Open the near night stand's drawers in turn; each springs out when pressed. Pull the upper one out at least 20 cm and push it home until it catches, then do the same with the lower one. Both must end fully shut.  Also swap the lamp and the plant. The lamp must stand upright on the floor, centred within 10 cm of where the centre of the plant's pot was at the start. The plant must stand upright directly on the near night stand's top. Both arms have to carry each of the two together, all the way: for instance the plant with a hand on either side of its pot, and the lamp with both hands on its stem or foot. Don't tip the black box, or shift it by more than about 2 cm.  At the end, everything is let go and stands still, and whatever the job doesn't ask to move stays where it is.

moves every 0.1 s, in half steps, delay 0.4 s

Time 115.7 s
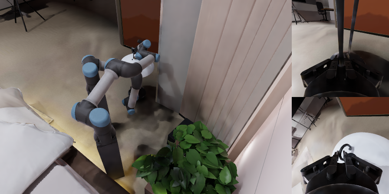C546 R471768678454568557585552506015 L469889668492542591600500508012

R484486476500482500490 L487488473500482500490
R482486471500480500490 L485488468499480502490
R479488466500478500490 L484490464499478502490
R478488462500478500490 L483490461499478502490
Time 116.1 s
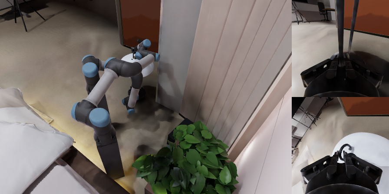C546 R470767677453568556585552508015 L468888667490541590599500511012

R477490459499476502490 L480492458499478502490
R476490457499476502490 L478492455499476502490
R475490452499476502490 L476492450499476502490
R474492450500476500490 L474492448499476502490
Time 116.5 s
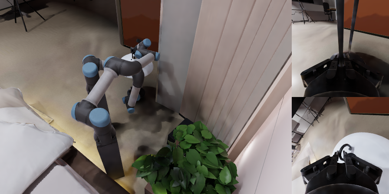C546 R468765674448568552584552515015 L467887664483542589598500519012

R470492442500474500490 L470494440499474502490
R465492437500474500490 L467494433499474502490
R460492420498474499490 L458494420499474502490
R453490408499474502490 L452492405499474502490
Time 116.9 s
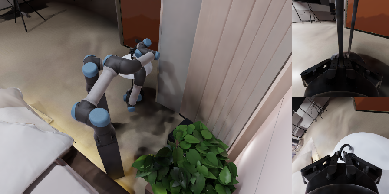C546 R464764669443568546582552524015 L465886659474542587596500529012

R448488392499480502490 L444490390499480502490
R445486382499486502490 L437488380499484502490
R446486372499494502490 L436488371499492502490
R448486366 L435488366501498503490
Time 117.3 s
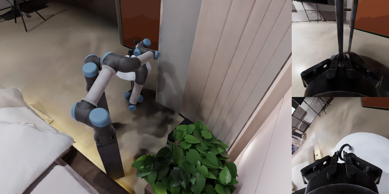C546 R460764661439568540579552532015 L462885651465542584592499539012

R455486356500502500490 L440488358
R462486348 L445490349501504503490
R477488338500498500490 L464492340501496503490
R494490331500490500490 L483494333499488502490
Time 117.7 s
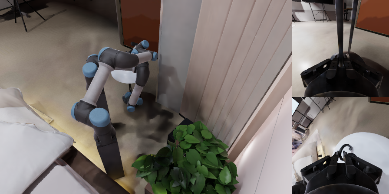C546 R453763648436568535576553537015 L456884638460542581589499545012

R516494335502480501490 L507498337499476502490
R533496341502472501490 L526502343499468502490
R552500342502468501490 L547506343501466503490
R566502343502468501490 L562508341501468503490
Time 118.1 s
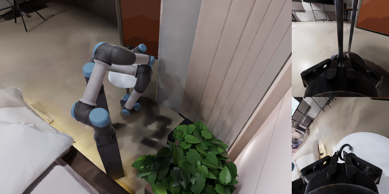C546 R448762630436568535576553537015 L451883620460542582590499544012

R577504340502478501490 L572510338501476503490
R582504337502486501490 L577510335501484503490
R585506336500500500490 L575512333499498502490
R585506336500510500490 L572514332499508502490
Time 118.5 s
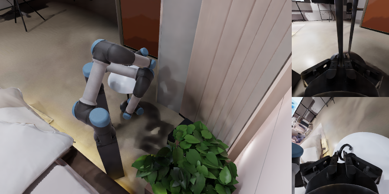C546 R451763610433568528572553545015 L454883601452542577585500553012

R581510341500520500490 L564518336500518500490
R578514346500526500490 L558522340500524500490
R570520363500528500490 L549528358500526500490
R561526379502528501490 L539534376501526503490
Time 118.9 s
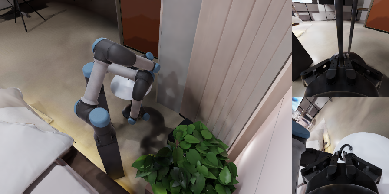C546 R460764591431568523569553550015 L464885582447542573581500559012

R548532406502524501490 L524540405501522503490
R537536428502520501490 L514544429501518503490
R525532453500514500490 L504542455501512503490
R515528471500510500490 L497538476501506503490
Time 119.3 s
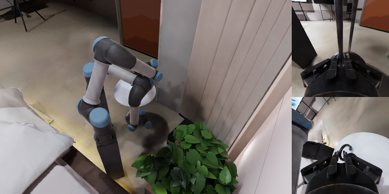C546 R469766572433568529573553543015 L473887562454542578586500551012

R509518484500506500490 L493528489
R507512492 L490520499
R506506495 L489514503
R504504499 L486510504
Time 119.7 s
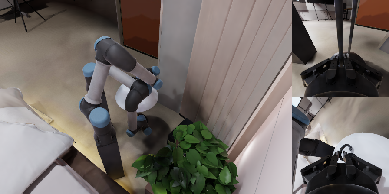C546 R474770563436568535577552537015 L477891552461542582590500544012

R504502499 L486508504
R504502501 L486508504
R504502501 L486508504
L488508505
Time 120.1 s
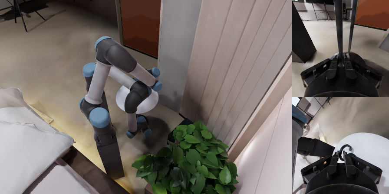C546 R474772561437569536577552536014 L477893551461542582590500543012

L488508505
L488508505
L488508505
L486508504
L486508504
L486508506
R504506501 L486514506
R504512501 L488518505
R504516501 L488522505
R504518501 L488522505
R502514501499502502529 L488520505502500501532
R502510501499502502529 L487516507502500501532
R503506499499502502529 L486512506502500501532
R503502499499502502529 L486508506501498503532
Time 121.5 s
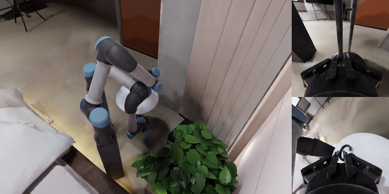C546 R474773561437569536577552536014 L477894551461542582591500543012

R501502498499502502525 L486506506501498503526
R501504496499500502509 L487504507501498503511
R501506496 L487504507
R501506496 L490502505
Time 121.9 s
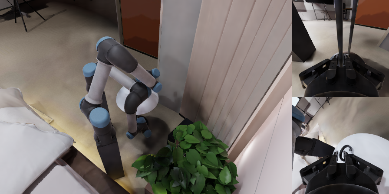C546 R474774562437569537578551536026 L477896550462542582591500542026

R501506496 L492500504
R501506496
R501506498
R499506497
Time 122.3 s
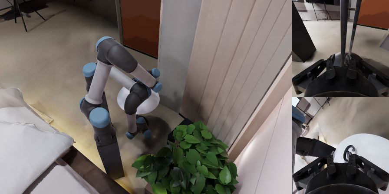C546 R475774562437569537578551536043 L476896551461542582590500543044

R498506499
R504498495 L504496493
R509490492 L509492486
R521476486 L516484467
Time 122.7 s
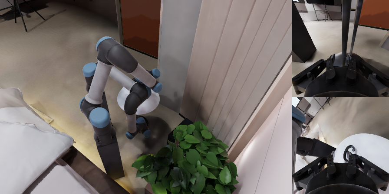C546 R475774561437568537578552536043 L475897551461541582590500543044

R534462479 L526476451
R545448476 L534470437
R500500500500500500500 L500500500
R500500500 L500500500500500500500
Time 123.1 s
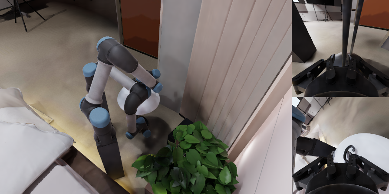C546 R475774561437568537577553536043 L475896551461541582590500543044

R490510505 L495506511
R490510505 L498504508
R493506502 L499502504
R494504500
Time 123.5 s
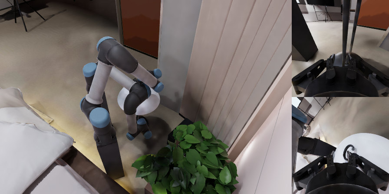C546 R477773560436568536577553536043 L477894547460541582590501543044

R494502498
R496502499
hold
hold
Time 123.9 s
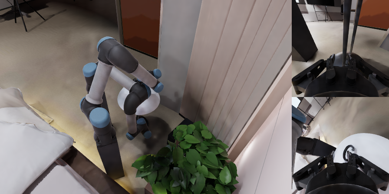C546 R477773560436568537577553536043 L476895548460540582590500543044

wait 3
R502500501 L504500499
R506500502 L506500500
R512502502 L513498500
R520502502 L518496497
R528496498 L522492490
R537490497 L527488481
R545474489 L532478464
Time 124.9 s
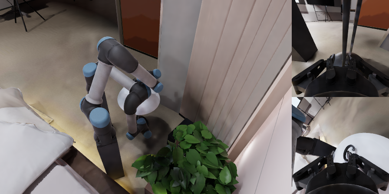C546 R476774560436568536577553536043 L477895548460540582590501543044

R552460481 L538472447
R563442472 L544462426
R574428464 L550454409
R580418460 L553448397
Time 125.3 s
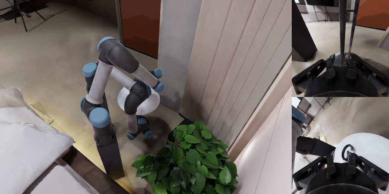C546 R478774560436568536577553536043 L478894548460540583590501543044

R585412457 L554446389
R582414459 L552448393
R577418461 L549450398
R563432467 L541458416
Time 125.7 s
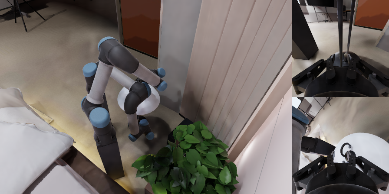C546 R485768557436568536576554536043 L483891541460540583590501543044

R550446474 L532466430
R534462484 L524476451
R524474491 L515482465
R516482495 L512488476
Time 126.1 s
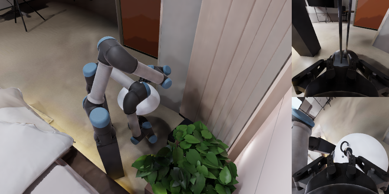C546 R494759552436568536576554536043 L488885530460540583590501543044

R511488497 L507490483
R509490499 L506492487
R504494501 L506494487
L505494489
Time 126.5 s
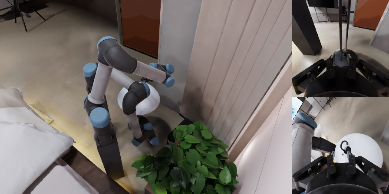C546 R498755550436568536576554536043 L491883525460540583590501543044

L503496490
L502498494
R497504501
R497504501
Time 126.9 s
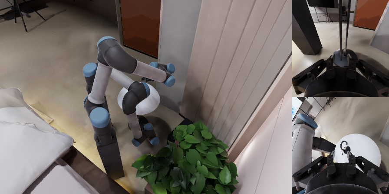C546 R499753549436568536577553536043 L491882524460540583590501543044

R497504501
R496504501
R496502499
R496502499
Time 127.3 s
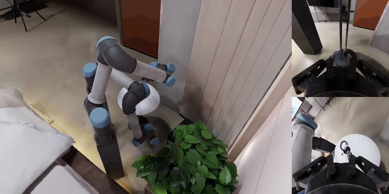C546 R499753549436568536577553536043 L492881522460541582590500543044

hold
hold
hold
hold
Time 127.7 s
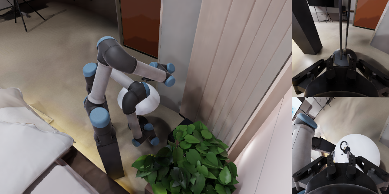C546 R499753550437568537577553536043 L492881522460541582590500543044

hold
hold
hold
hold
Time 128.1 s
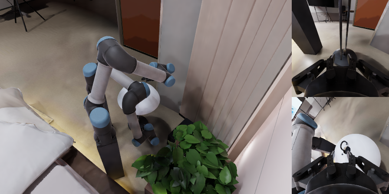C546 R499753549436568536577553536043 L492881522460541582590500543044

hold
hold
hold
hold
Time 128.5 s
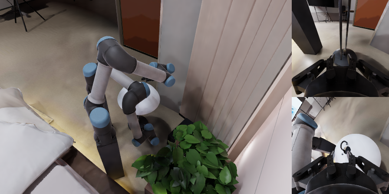C546 R499753549436568536577553536043 L492881522460541582590500543044

done
